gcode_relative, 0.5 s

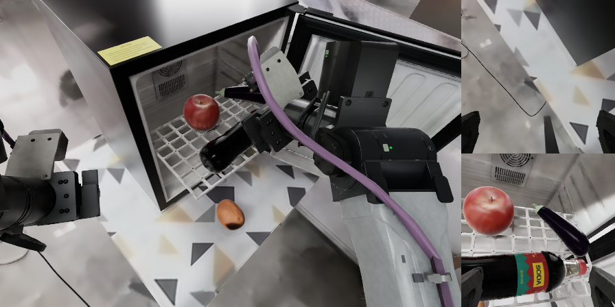R 358 -145 411, 85 20 -49, 40 -84 36, 79. L 272 202 319, 49 3 -87, 2 -100 -2, 90. Camera 53 -3 697, 58 -18 -80, -18 -98 8

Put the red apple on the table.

T1 G91 G1 X13.9 Y51.5 Z-15.0 A5.8 B9.6 C-1.5 S87.5
